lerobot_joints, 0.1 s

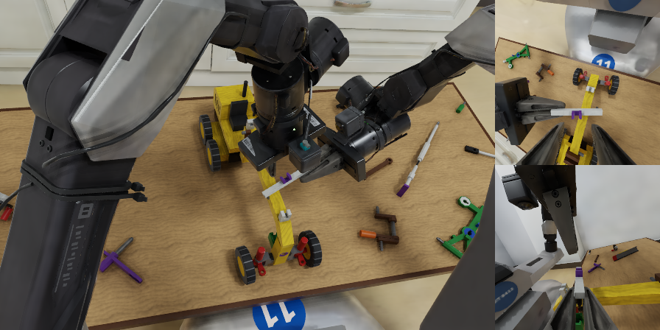R joints 22 125 -73 17 68 -70, 285 -42 466, -34 91 -24, 92 26 -31, 9. L joints -52 116 -98 47 9 111, 277 7 514, 3 -23 -97, -34 91 -23, 35. Camera -39 181 992, 54 -20 -81, -19 -97 12
{"right_j1.pos": 22.5, "right_j2.pos": 125.0, "right_j3.pos": -72.5, "right_j4.pos": 16.9, "right_j5.pos": 67.9, "right_j6.pos": -70.4, "right_grip.pos": 10, "left_j1.pos": -52.2, "left_j2.pos": 116.4, "left_j3.pos": -98.2, "left_j4.pos": 47.0, "left_j5.pos": 9.1, "left_j6.pos": 110.7, "left_grip.pos": 37}

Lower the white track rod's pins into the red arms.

{"right_j1.pos": 22.5, "right_j2.pos": 125.0, "right_j3.pos": -72.5, "right_j4.pos": 16.9, "right_j5.pos": 67.9, "right_j6.pos": -70.4, "right_grip.pos": 0, "left_j1.pos": -52.5, "left_j2.pos": 116.3, "left_j3.pos": -97.7, "left_j4.pos": 46.5, "left_j5.pos": 9.0, "left_j6.pos": 110.8, "left_grip.pos": 38}
